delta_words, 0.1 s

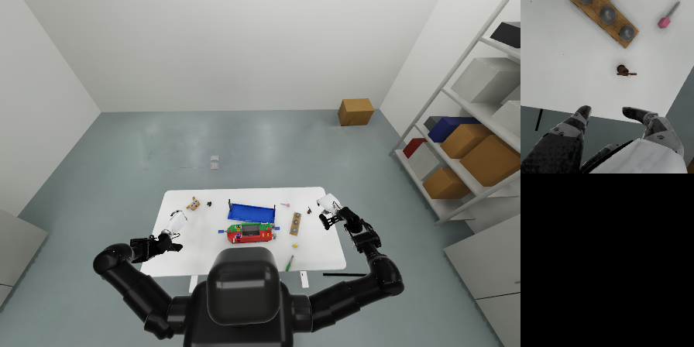R 348 953 533, -8 98 20, -35 -21 91, 32, tips 0 122 194, 0 173 211, -15 121 160, -37 126 155, -59 132 151. L -455 1051 505, -43 73 54, 78 0 63, 30, tips 6 104 200, 7 168 213, 18 115 159, 40 119 155, 62 123 151. Camera 1141, 1 77 63, 100 -2 0

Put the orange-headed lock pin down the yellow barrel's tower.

R open 6t500501500 L left 1 down 20 away 3 tipaway 0 close 2t500501500
